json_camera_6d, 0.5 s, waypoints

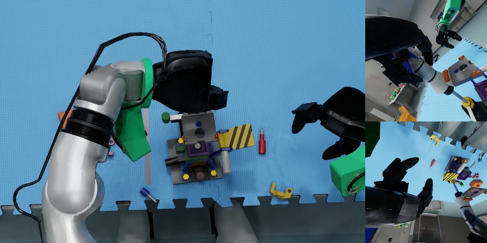R 222 33 880, -33 44 84, -77 -63 2, 54, tips -5 50 136, -7 113 134, -43 38 56. L 21 -61 836, 23 -33 92, -92 -38 10, 37, tips 9 -63 134, 7 -105 135, -37 -38 67. Camera 1040, 0 -29 -96
{"right": {"position": [0.222, 0.033, 0.880], "rotation": [-0.539, 0.639, -0.548, -0.774, -0.633, 0.023], "gripper": 0.054, "thumb": [-0.005, 0.050, 0.136], "index": [-0.007, 0.113, 0.134], "middle": [-0.043, 0.038, 0.056]}, "left": {"position": [0.021, -0.061, 0.836], "rotation": [-0.317, 0.865, 0.389, -0.919, -0.382, 0.099], "gripper": 0.037, "thumb": [0.009, -0.063, 0.134], "index": [0.007, -0.105, 0.135], "middle": [-0.037, -0.038, 0.067]}}

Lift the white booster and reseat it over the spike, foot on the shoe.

{"right": {"position": [0.222, 0.033, 0.881], "rotation": [-0.539, 0.639, -0.549, -0.774, -0.632, 0.024], "gripper": 0.060, "thumb": [-0.005, 0.050, 0.136], "index": [-0.006, 0.112, 0.134], "middle": [-0.043, 0.038, 0.056]}, "left": {"position": [0.022, -0.059, 0.843], "rotation": [-0.315, 0.866, 0.389, -0.919, -0.381, 0.103], "gripper": 0.000, "thumb": [0.010, -0.064, 0.134], "index": [0.007, -0.106, 0.135], "middle": [-0.037, -0.038, 0.067]}}
